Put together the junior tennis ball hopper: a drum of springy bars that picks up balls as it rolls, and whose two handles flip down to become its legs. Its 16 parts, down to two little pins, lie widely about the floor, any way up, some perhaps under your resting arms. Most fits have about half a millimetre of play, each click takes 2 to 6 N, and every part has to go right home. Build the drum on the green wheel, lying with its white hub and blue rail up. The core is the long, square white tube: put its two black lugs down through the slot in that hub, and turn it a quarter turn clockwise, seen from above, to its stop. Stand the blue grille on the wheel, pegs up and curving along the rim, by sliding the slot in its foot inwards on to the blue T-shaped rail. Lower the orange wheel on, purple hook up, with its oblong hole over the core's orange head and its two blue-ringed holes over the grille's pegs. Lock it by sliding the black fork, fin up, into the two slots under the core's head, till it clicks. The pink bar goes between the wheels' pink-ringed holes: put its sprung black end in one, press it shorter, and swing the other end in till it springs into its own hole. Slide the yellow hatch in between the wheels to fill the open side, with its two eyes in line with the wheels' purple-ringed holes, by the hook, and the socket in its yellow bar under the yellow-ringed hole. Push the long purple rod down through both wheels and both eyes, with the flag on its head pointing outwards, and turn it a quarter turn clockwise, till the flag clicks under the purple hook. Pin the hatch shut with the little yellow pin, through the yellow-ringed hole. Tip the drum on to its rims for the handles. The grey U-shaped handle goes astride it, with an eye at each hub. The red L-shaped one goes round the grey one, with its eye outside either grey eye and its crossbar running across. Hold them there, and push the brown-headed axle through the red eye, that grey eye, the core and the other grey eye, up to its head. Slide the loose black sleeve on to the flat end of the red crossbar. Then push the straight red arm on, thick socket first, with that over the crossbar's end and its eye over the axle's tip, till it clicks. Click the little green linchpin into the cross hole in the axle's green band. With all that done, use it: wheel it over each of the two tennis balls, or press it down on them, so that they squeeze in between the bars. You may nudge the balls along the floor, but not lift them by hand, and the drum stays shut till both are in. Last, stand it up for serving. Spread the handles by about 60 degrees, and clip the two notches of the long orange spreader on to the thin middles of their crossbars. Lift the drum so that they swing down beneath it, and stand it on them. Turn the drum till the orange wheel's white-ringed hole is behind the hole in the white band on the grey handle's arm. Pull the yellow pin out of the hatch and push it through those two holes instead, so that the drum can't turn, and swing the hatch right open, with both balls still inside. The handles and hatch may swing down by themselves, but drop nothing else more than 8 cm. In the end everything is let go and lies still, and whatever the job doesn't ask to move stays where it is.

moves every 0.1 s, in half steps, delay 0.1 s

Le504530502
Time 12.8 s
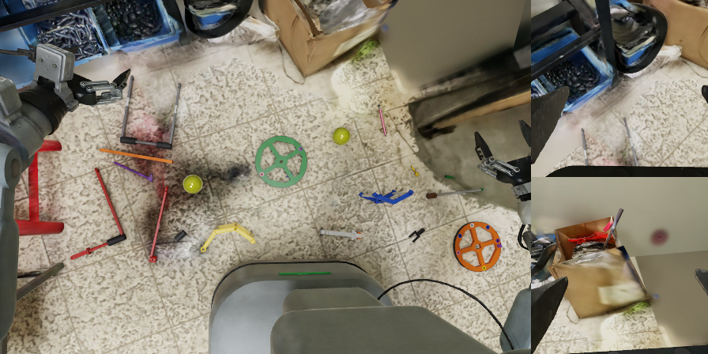C584 R636643288477524594597497524101e647655133 L438646316529561574593501463102e413606169

Le508560505
L504496502e509556507
L506494504
L502496502
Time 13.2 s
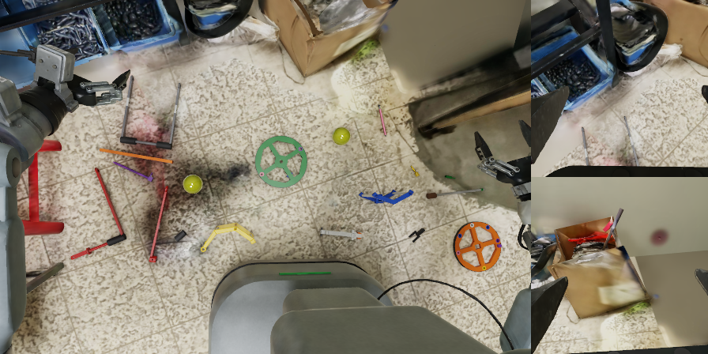C584 R636643288477524594597497524101e647655133 L437646316528561574593501463102e414612170

hold
hold
hold
hold
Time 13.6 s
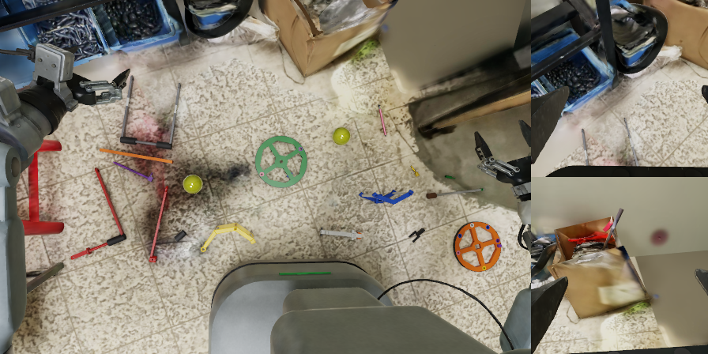C584 R636643288477524594597497524101e647655133 L437646316528560574593501463102e414613170

hold
hold
hold
hold
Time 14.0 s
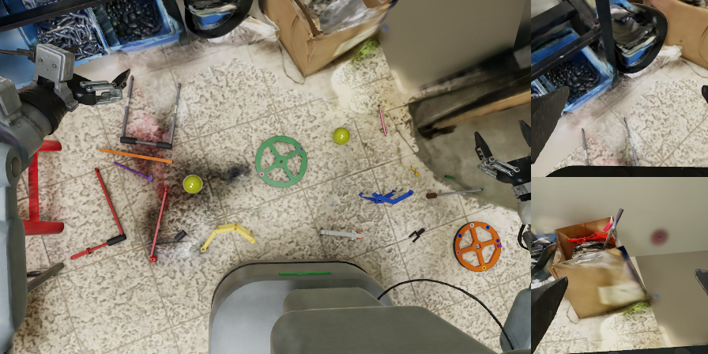C584 R636643288477524594597497524101e647655133 L437646316529561574593501463102e415614169

L527540486498498500460
L555580470496496500460
L578604458494498500460
L577600460494498500478e502496472
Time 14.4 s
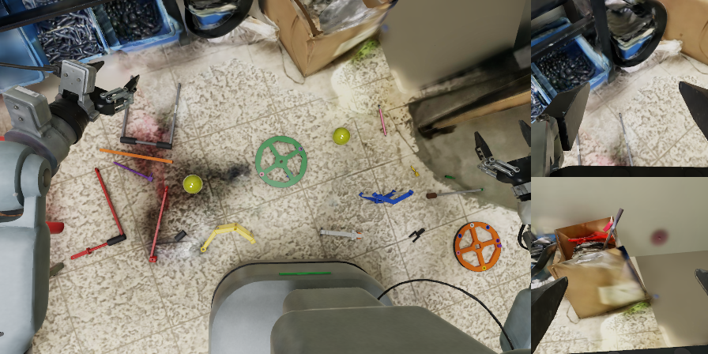C584 R636643288477524594597497524101e647655133 L445659312526562574594501466060e416618166

L577596462496500500491e496472480
L572604458494500502500
L574604456492498499500
L576600458494498498500e493480511
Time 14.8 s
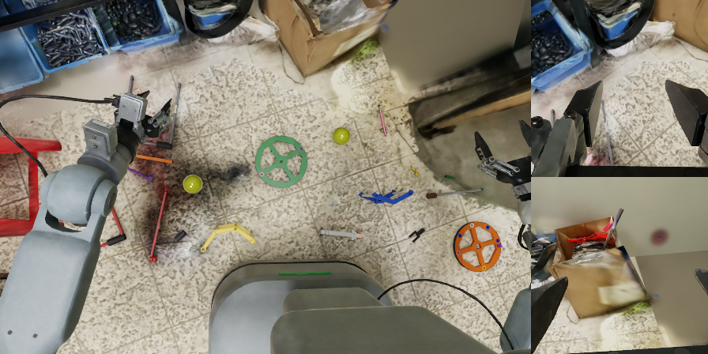C584 R636643288477524594597497524101e647655133 L457677305524564573595501468051e416618163

L577596460496498498500e490478525
L572604456492498501500
L574600458492498499500
L573594464496498498500
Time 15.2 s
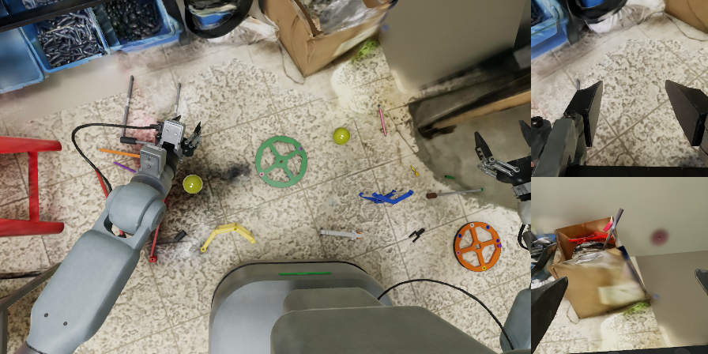C584 R636643288477524594597497524101e647655133 L471697297522567571596499471051e417620166

L573596462496496498500
L569596463494496498500
L569596463494496498500
L563598465496496500500
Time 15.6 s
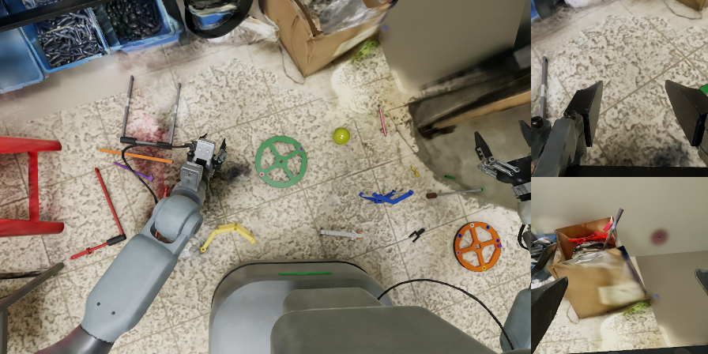C584 R636643288477524594597497524101e647655133 L486717290521568570596498473051e425637164

L567598461494496500500
L563600461494494500500
L565598463496496500500
L563602461494496500500
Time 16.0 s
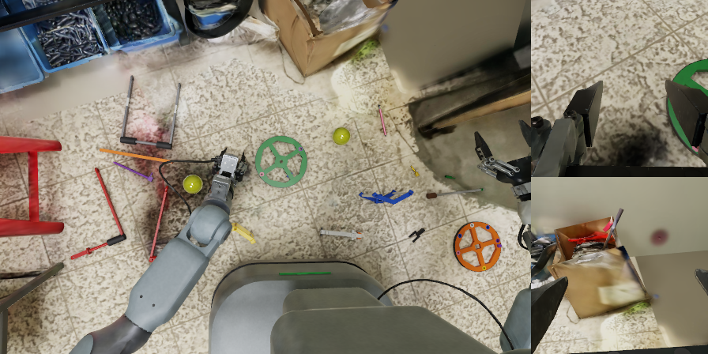C584 R636643288477524594597497524101e647655133 L500737283519570569597497476051e436652162

L561600463494494500500
L561602463494494500500
L553590470494496500500
L540578481
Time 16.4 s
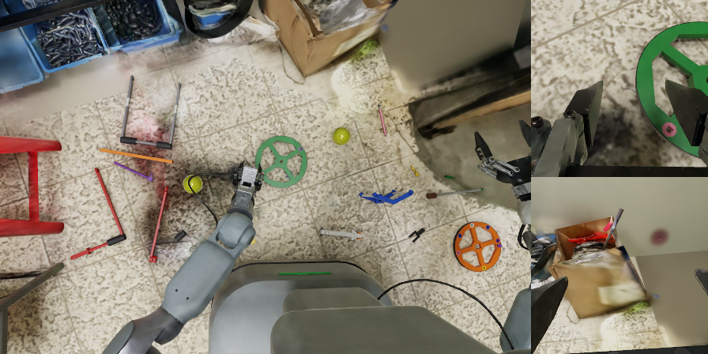C584 R636643288477524594597497524101e647655133 L514756275518572567598495479051e449663161

L516550503
L503534512
L496518520
L501516514
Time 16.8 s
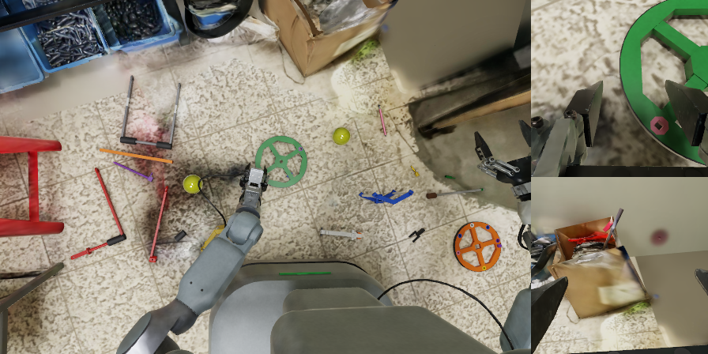C584 R636643288477524594597497524101e647655133 L518766276517573566598496480051e455668163

L500510506
L498504502
hold
hold
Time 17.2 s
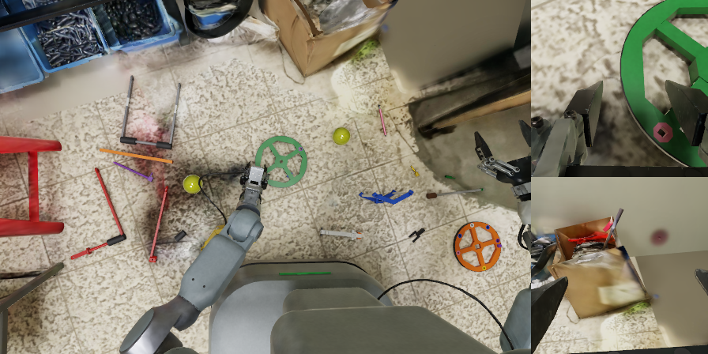C584 R636643288477524594597497524101e647655133 L518767277517573566598496480051e456670165

hold
L501512514500500500484
L504522524500500500484
L502524524500500500489
L501522518
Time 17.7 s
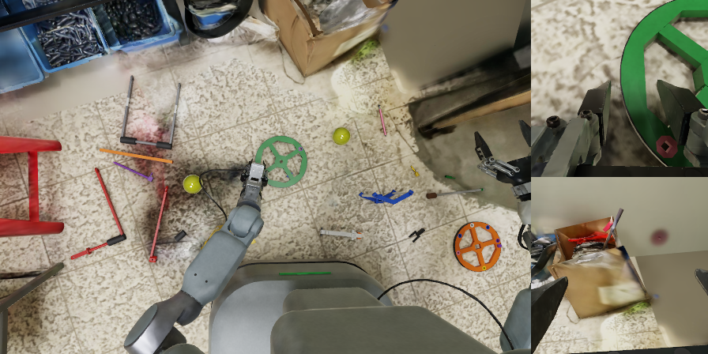C584 R636643288477524594597497524101e647655133 L519770281517573566598495480036e458671167

L499514510
L501510508
L503512508
L501512510
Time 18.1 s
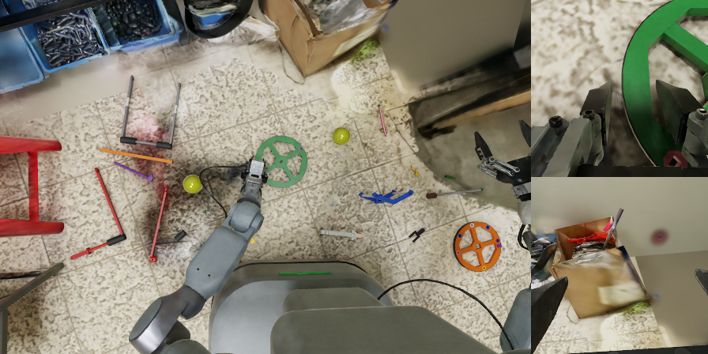C584 R636643288477524594597497524101e647655133 L519773282517573566598495480036e460672169

L501512510
L501512510
L503510508
L502506504500500500464
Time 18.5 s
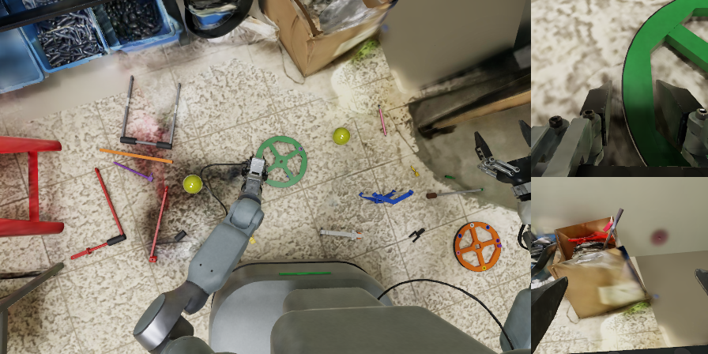C584 R636643288477524594597497524101e647655133 L519775285517573566598495480036e462673171

L500502502500500500464
L500500500500500500477
L500500500500500500478
L500500500500500500478
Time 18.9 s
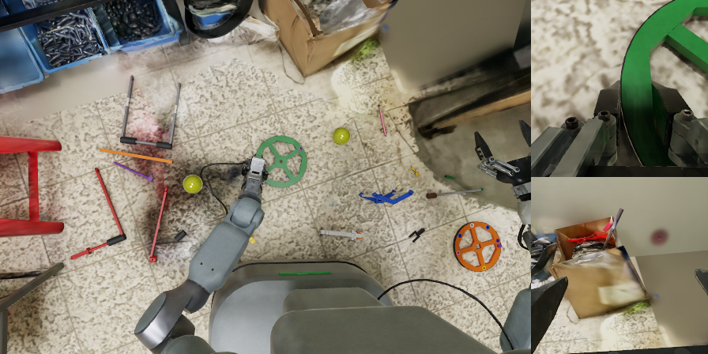C584 R636643288477524594597497524101e646655133 L520776285517573566598495480023e462673172

L500500500500500500478
R462536497486498519460 L500488500
R424572494471498540460 L500476500
R406582494468496548467e505502508 L500466502
R406578494470496546487e540476505 L498464502
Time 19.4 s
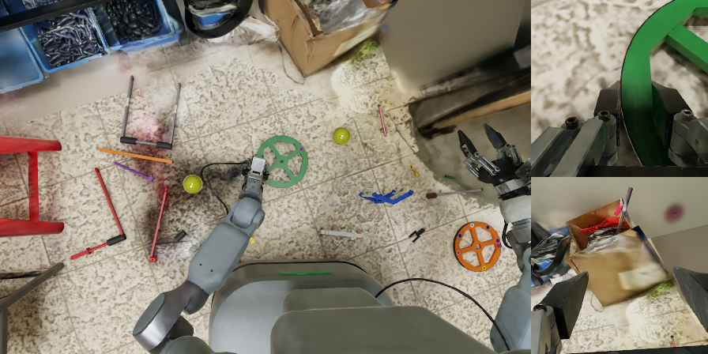C584 R626652288471531590595519524067e645657135 L520773285517573566598496479023e461673171

R410592491464494543500 L506460502499494488490
R408592491464494545500 L516458503496492476490
R412588493466496545500e516504525 L526458506495488461490
R412588493466496543500e510510527 L532460507494484451490
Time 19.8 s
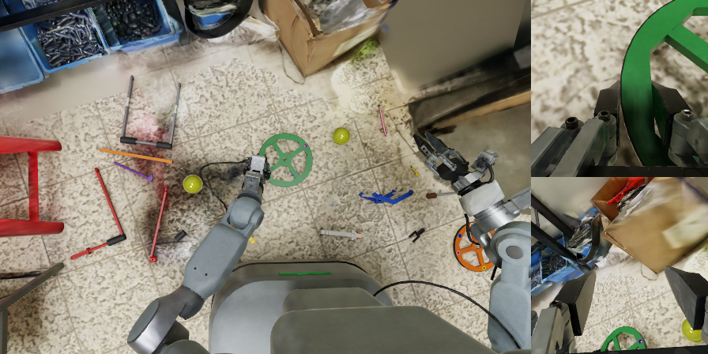C584 R607669286456539580581555518059e649656137 L523765285524572565597482484023e459672168

R414590493466496543500 L534462507494482449490
R412588493466496545500 L536464507494482449490
R412590493466498545500e497522536 L536464507494482447490
R412590495466498545500e503518540 L532466507494482449490
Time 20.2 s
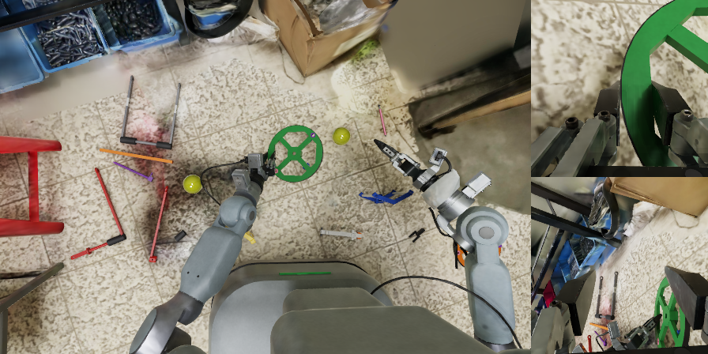C584 R588686285440540569557582503059e647661144 L531757286542563565584446497023e461672164

R412594491464496543500 L530468504492482449490
R414594493464496545500 L532468505492484447490
R422580500471496538500e490526549 L532468505492484449490
R433570505478498528500e506516553 L532470505492482449490e544514481
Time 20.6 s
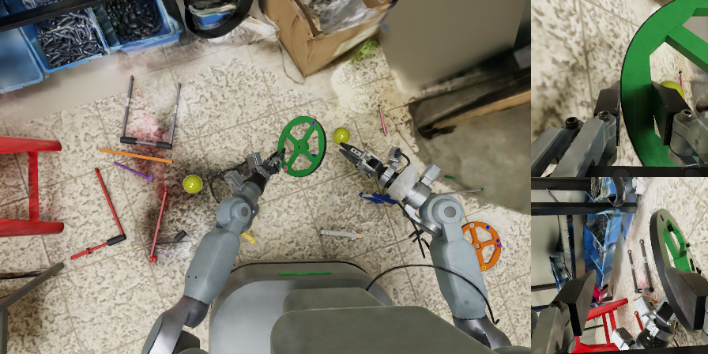C584 R568705283424531558524595480059e644667152 L540749288557545569553416511023e468674160

R455544510489498513500 L534468505492482447490
R469526514 L532472503492482449490
R478508518e521496534 L530472504492482449490
R481508515e535490535 L534470503492484447490
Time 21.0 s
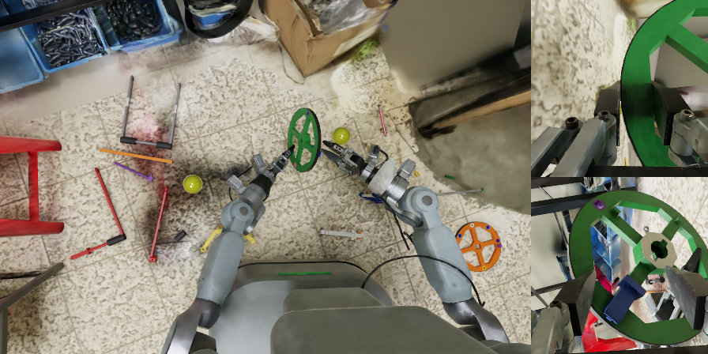C584 R560711286422529556518595476059e644669159 L548742289562525575514403520023e477676158

R490508503 L532470505492484447490e530508502
R494504500 L532472505492482449490e526508506
Re527486514 L524486500494492471490
Re527486514 L514496497499500492490
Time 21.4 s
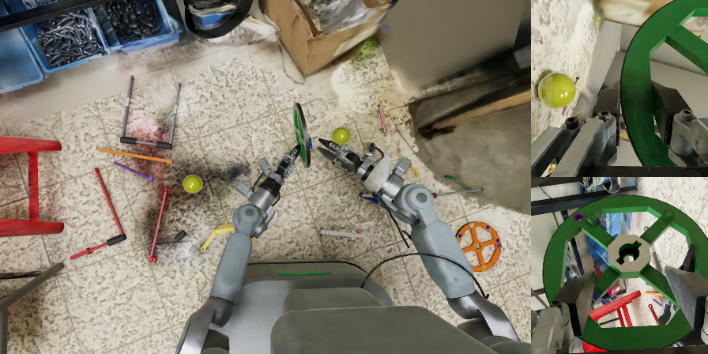C584 R559712287422529556519595476059e648668163 L553737289559510580482405525023e482678158

L496498504
L496496504
L496496502
L498496502
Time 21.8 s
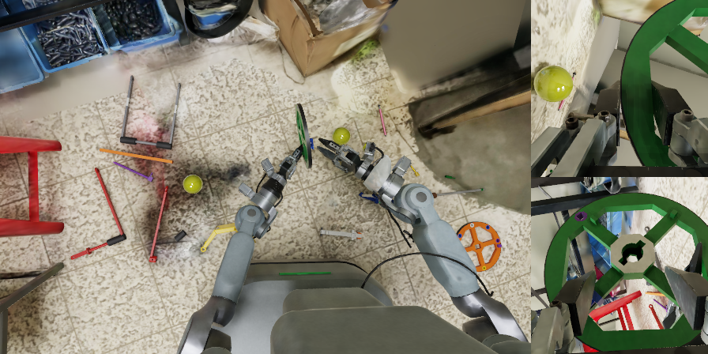C584 R559711287422529555519595476059e650667164 L554737289559509580480405525023e483678159

L498496502
hold
hold
hold
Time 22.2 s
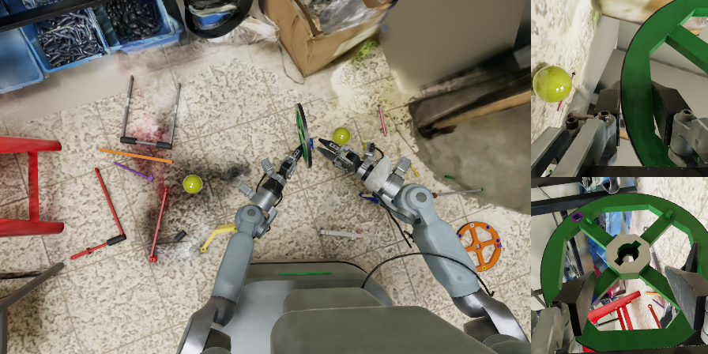C584 R559712287422530555519595476059e651667165 L554736289559509580480405525023e483678159

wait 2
R483506513
R470510522
R464510521e503504540
R472512518e515496541
R481510511
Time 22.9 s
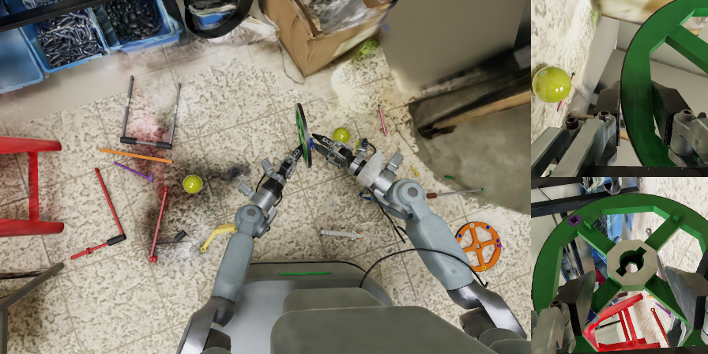C584 R553714291422529556519595476059e650668170 L554736289559509580480405525023e483678159

R483508509
R485506509
R485506507e510496525
R487506507e514492527
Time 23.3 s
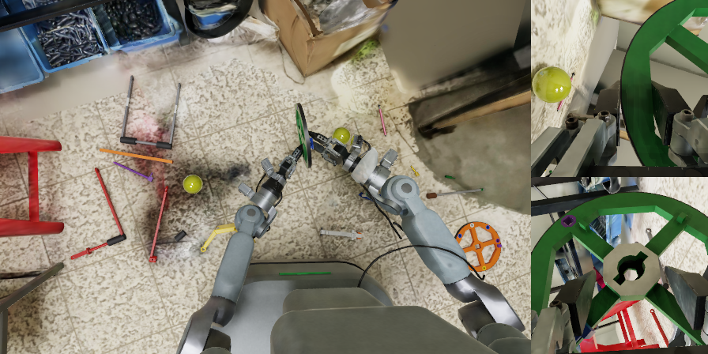C584 R551715293422529556518595476059e649669174 L554736289559509580480405525023e483678159

R488506505
R488504505
R494502504498500500460
R498500500498500500460e513492513
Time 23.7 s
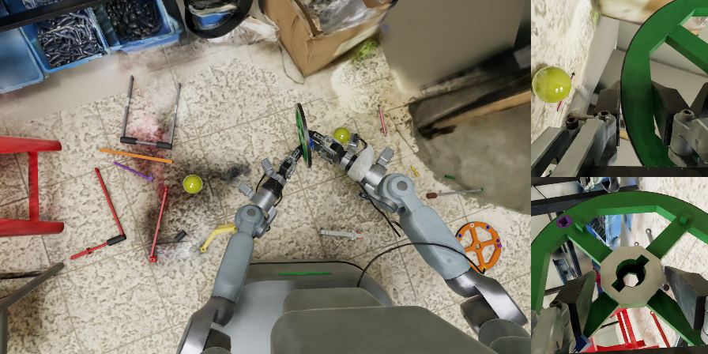C584 R549716294422530555519595475053e651668177 L554736289559509580480405525023e483678159

R500498500500500500460e513492511
R498500498500498500460
R498500500500498500460
R498500500500500500460
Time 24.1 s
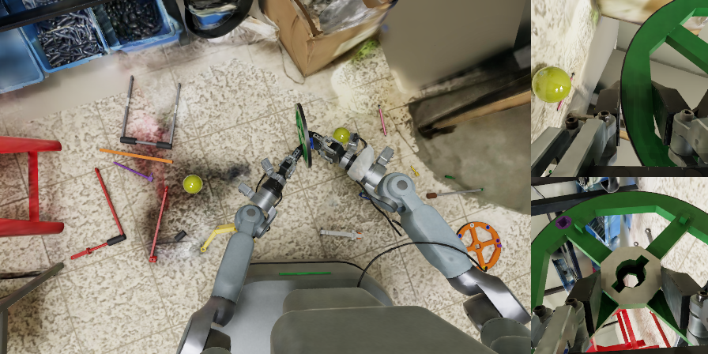C584 R549716294422530555519595475046e652667178 L554736289559508580480405525023e483678159

hold
hold
hold
hold
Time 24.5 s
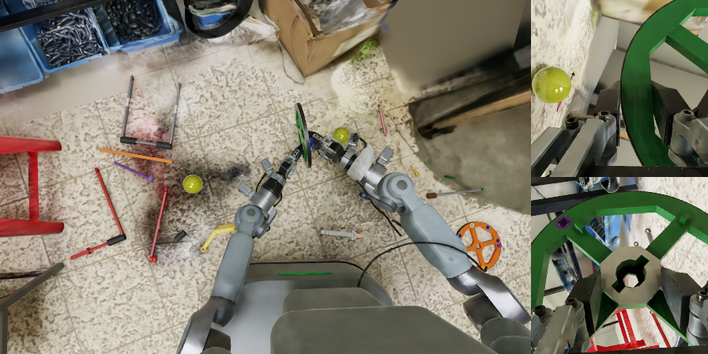C584 R548716294422530555519595475046e652667179 L554736290559508580480405525023e483678159

L502502500500500500514
L500502500500500500513
L500500500500500500512
hold
hold
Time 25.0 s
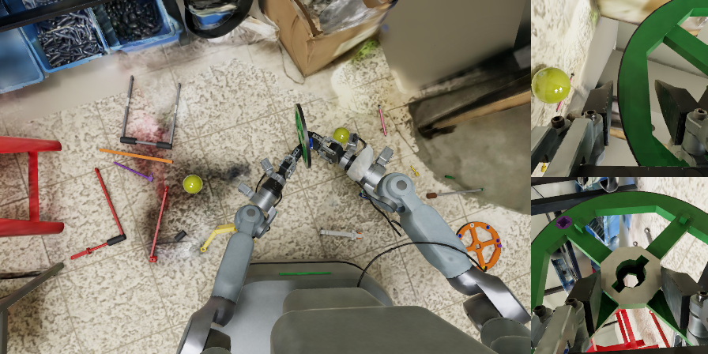C584 R548716294422530555519595475046e652667179 L553736290559508580480405524035e483678158

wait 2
L487500481
L478498468
L473500464
L484496481e465488491
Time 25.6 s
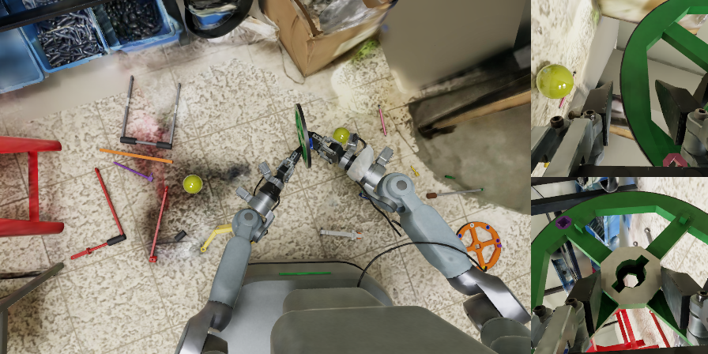C584 R548716294422530555519595475046e652667179 L551736286559508580480405525035e481677156

L487496485e462490497
L491496481
L489498481
L489500481
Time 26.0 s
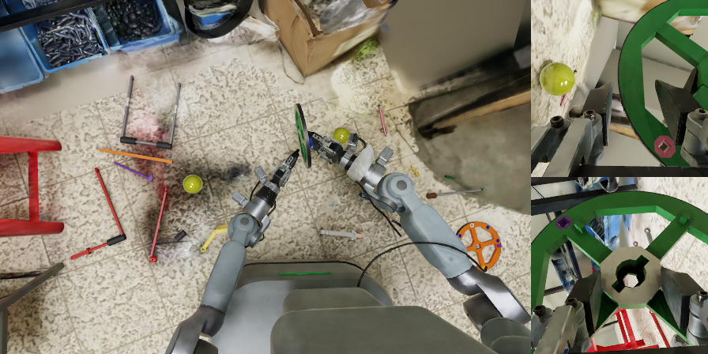C584 R548716294422530555519595475046e652667179 L548735283559508580480405524035e475675154

L489500485
L489498487e478492496
L487498487e476490496
L493500485
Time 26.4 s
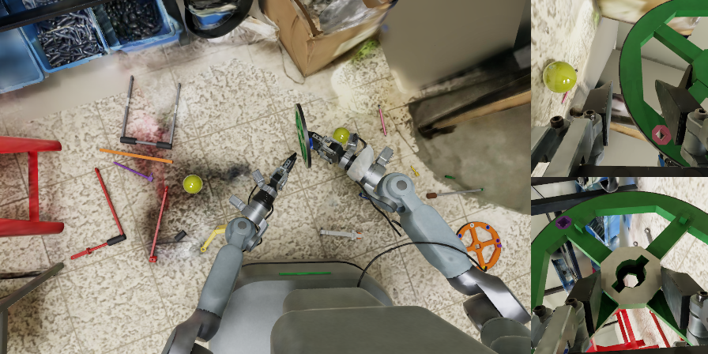C584 R548716294422530555519595475046e652667179 L546735280559508580480405524035e473674153

L499500492
L498500496
hold
hold
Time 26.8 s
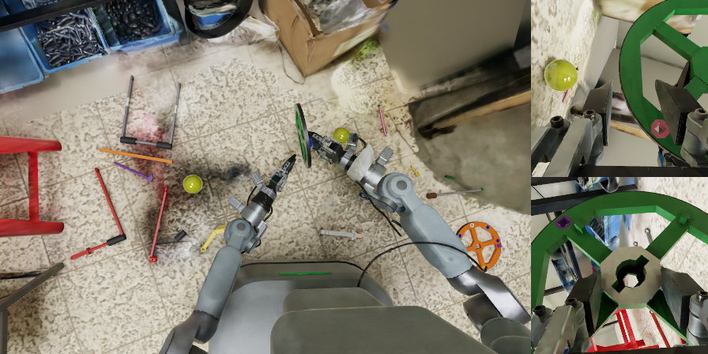C584 R548716294422530555519595475046e652667179 L546735279559508580480405524035e472673152

L498502498
L498502498
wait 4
R511508509517490485490
R523516518536482471490
R530524524541480465490
R526528520539480465490
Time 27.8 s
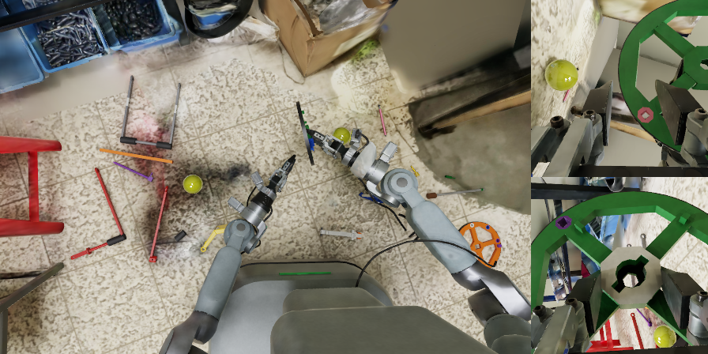C584 R551717297421531554533594495046e655665183 L546735279559508580480405524035e471673152

R526526520539480467490
R528526520541480467490
R526532522537480465490
R522536522533480463490
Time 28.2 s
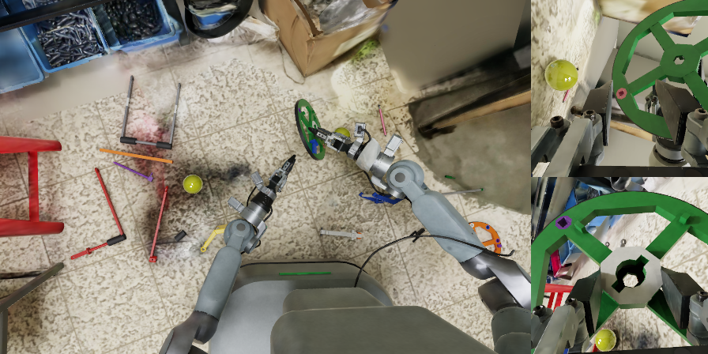C584 R556722301422535551554579529046e658662190 L546735279559508580480405524035e471673152

R514542525531482460490
R510552525527484458490
R490560527497486468490
R473560532466490479490
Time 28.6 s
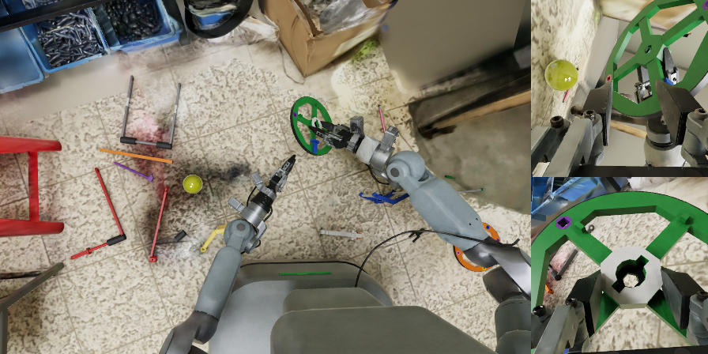C584 R558734305427551546569554549046e656660203 L546735279559508580480405524035e471673152

R470552554459486485490
R475556566457482486490
R486560549475478488490
R496562526493476487490e440462601
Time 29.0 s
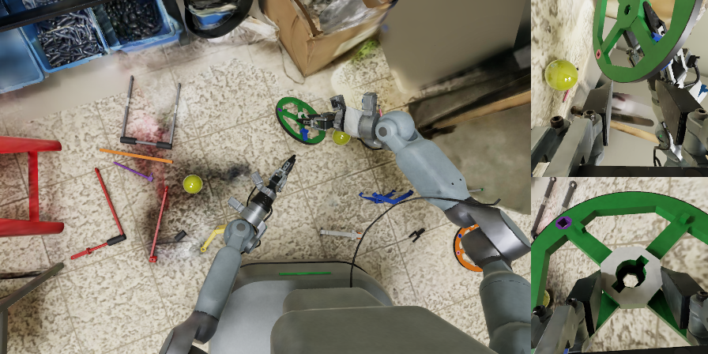C584 R550741314427565522567561543046e645659222 L546735279559508580480405524035e471673152

R506580474512472481490e478476544
R500576446530466480490
R492566405539470483490
R487556387545478484490
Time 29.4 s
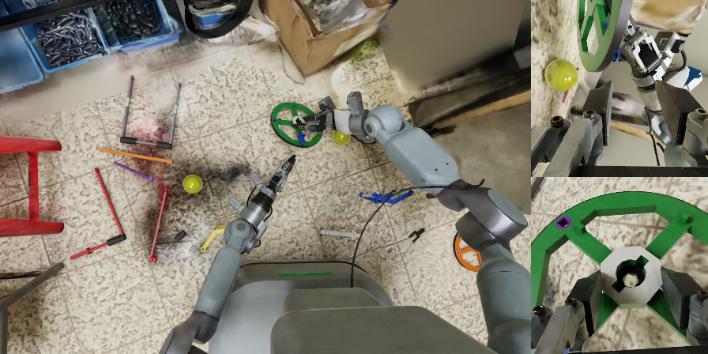C584 R550755310432571517563544564046e641656229 L546735279559508580480405524035e471673152

R480548370547478484490
R471540367549476486490
R473536387539480489490
R483538406529486490490
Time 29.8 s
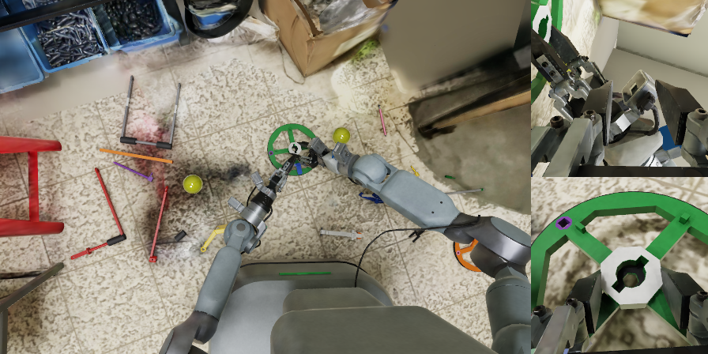C584 R548766284438571534553507584046e651660214 L546735279559508580480405524035e471673152

R490526455516494495490e497518468
R496520480e491514481
R500512504
R500512504
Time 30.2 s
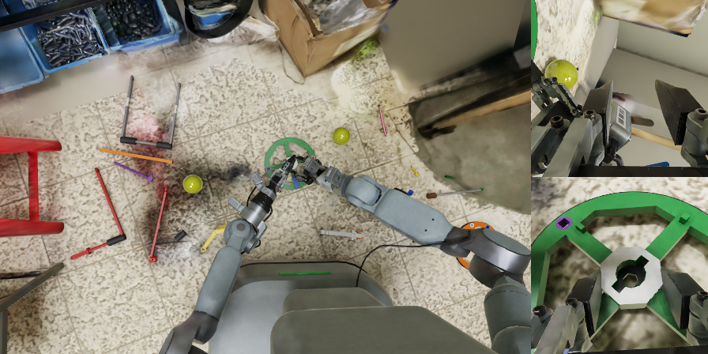C584 R547770279438569537551499586046e651662209 L546735279559508580480405524035e471673152

R498522498
R498530496
R500522496500500500514
R502512496500500500513
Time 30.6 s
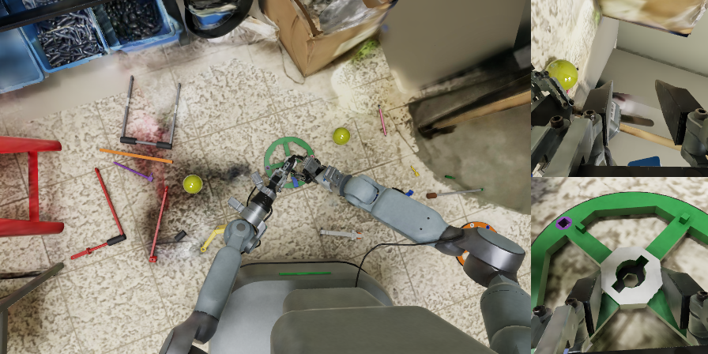C584 R547773279438569538551499586046e649663209 L546735279559508580480405524035e471673152

R500504498500500500511
R500504496
R500504498
hold
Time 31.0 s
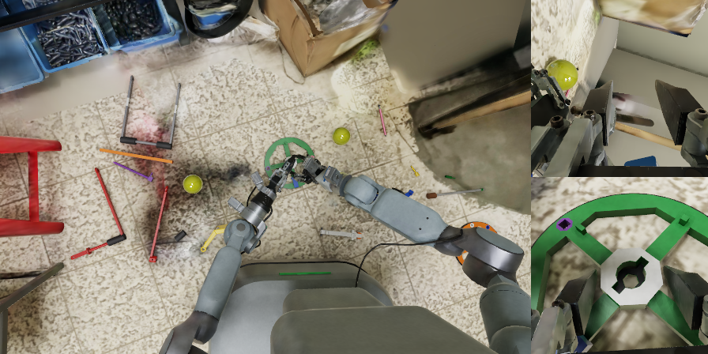C584 R547774279438569538551500586057e649663209 L546735279559508580480405524035e471673152

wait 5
R511488493
R519478487
R527472484
R523466486
R537468463500496500492
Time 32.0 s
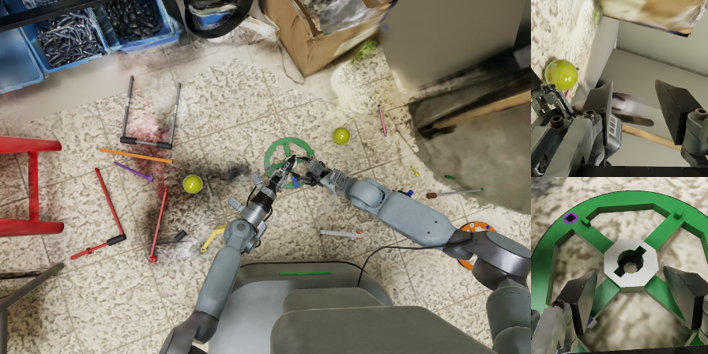C584 R552770276438569537551499586057e656660205 L546735279559508580480405524035e471673152

R549470442502492500492
R563480415502488500495
R564486399502486500500
R569490391502484498500e557454444
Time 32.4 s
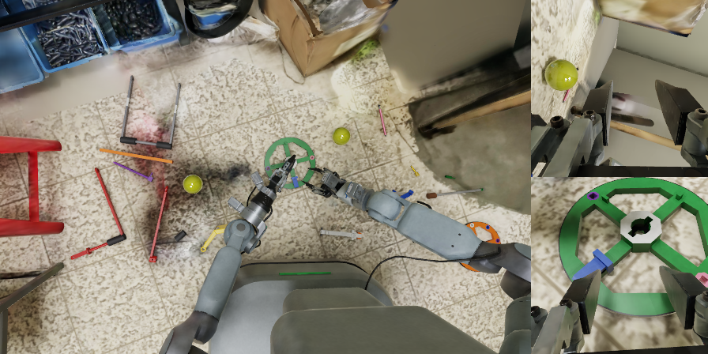C584 R563765264436569535546497589051e666653200 L546735279559508580480405524035e471673152

R567490393500482500500e553452446
R566488397498482500500
R570488401500482498500
R568488397498480500500
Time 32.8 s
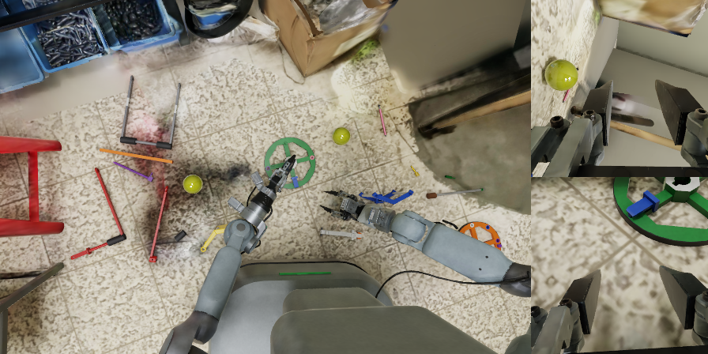C584 R579763240433569527532495594051e677641190 L546735279559508580480405524035e471673152

R569490393496478500500
R572490397496476500500
R573490395496476500500e524452472
R552500426496484500500e514472475
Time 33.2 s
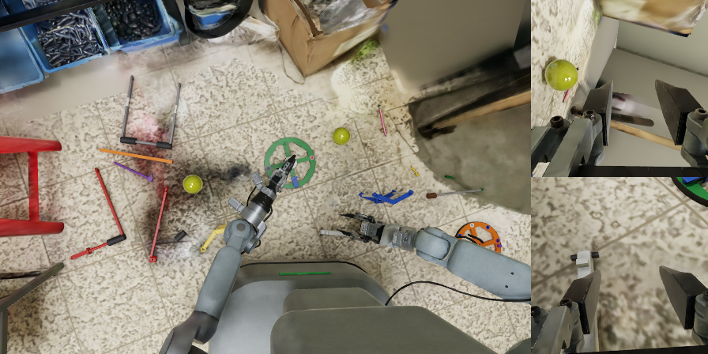C584 R591761221429569514517497598051e683632186 L546735279559508580480405524035e471673152

R530506454496490498500
R501510486
R488516497
R484518501
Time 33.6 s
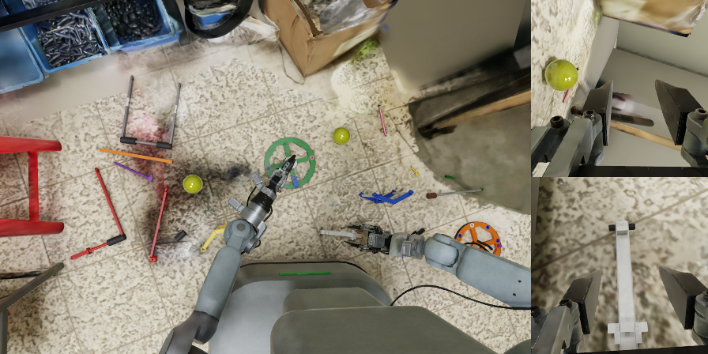C584 R595763212429570508510499599051e684630184 L546735279559508580480405524035e471673152

R488514501
R496508502
hold
hold
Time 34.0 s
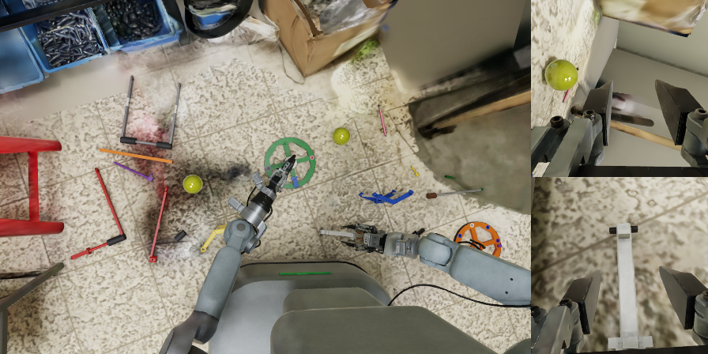C584 R593765212429570508510499599051e683633184 L546735279559508580480405524035e471673152

hold
R488516501500500500477
R476526500500500500477
R470526500500500502484
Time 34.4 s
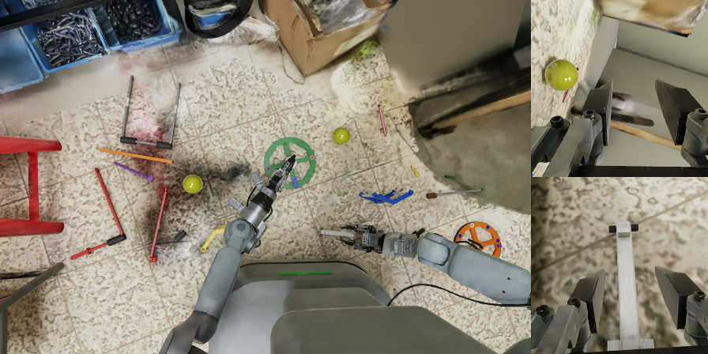C584 R592767212429570508510499599037e682634184 L546735279559508580480405524035e471673152

R480522500
R488516499
R492512499
R492512501
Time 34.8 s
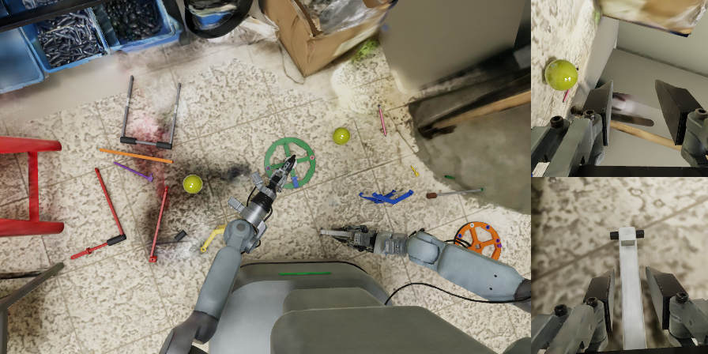C584 R587771212428569508510499599028e679639185 L546735279559508580480405524035e471673152

R490512501
R490510501
R490510501
R492510503
